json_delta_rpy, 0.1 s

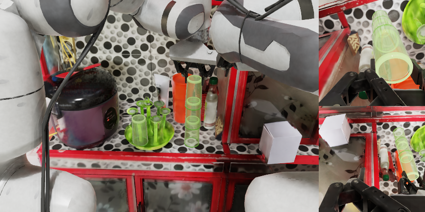R 354 -177 407, 49 0 -87, 2 100 2, 87. L 568 -70 274, 20 -5 -98, 26 97 1, 53. Camera -308 -6 738, 84 6 -54, 5 -100 -2

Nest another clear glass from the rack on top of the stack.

{"left": {"grip": 0.21}}
